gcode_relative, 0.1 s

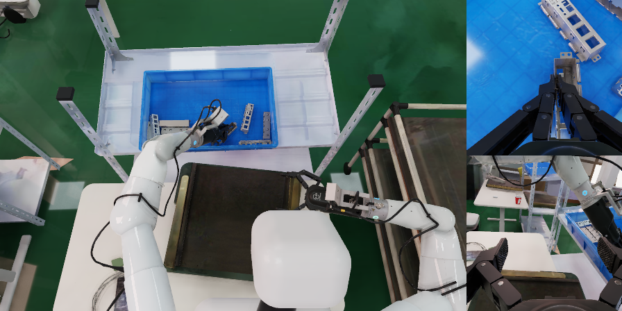R 392 -64 539, 22 97 -9, 96 -20 18, 99. L 746 96 357, 63 -44 -65, -68 -71 -17, 3. Camera 59 58 1363, 48 1 -88, 1 -100 -1

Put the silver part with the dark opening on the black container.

T2 G91 G1 X-3.4 Y-0.6 Z19.4 A0.0 B-0.6 C-0.7 S0.0
